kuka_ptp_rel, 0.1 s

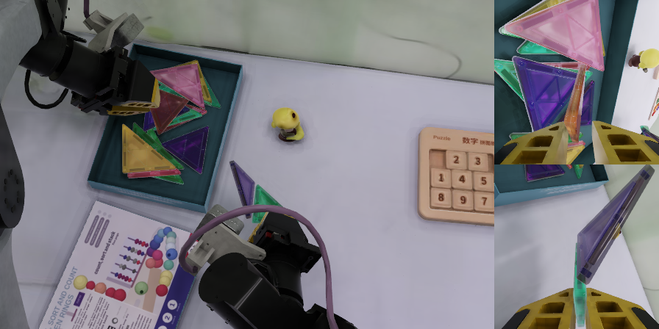R joints 59 85 30 10 41 -28, 264 -8 78, 84 11 -52, 52 -42 74, 5. L joints 9 131 101 -69 45 11, 416 175 59, -1 -71 -70, 3 -70 71, 17. Camera 56 -2 817, 35 4 -94, 11 -99 0

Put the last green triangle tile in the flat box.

R: PTP_REL {A1 0.00, A2 0.00, A3 0.00, A4 -0.05, A5 -0.07, A6 0.04}
R: GRIP(0.0)
L: PTP_REL {A1 -0.02, A2 0.12, A3 0.18, A4 -0.24, A5 0.01, A6 0.01}
L: GRIP(15.8)
